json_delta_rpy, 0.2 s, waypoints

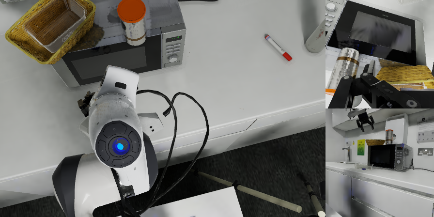R 462 64 349, 64 9 -77, -26 96 -10, 87. Camera 140 -8 1050, 31 -7 -95, -22 -97 0

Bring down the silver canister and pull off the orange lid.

{"arm": {"position": {"x": 54.4, "y": -44.1, "z": 51.6}, "rotation": {"roll": 1.7, "pitch": 3.1, "yaw": -7.8}}}
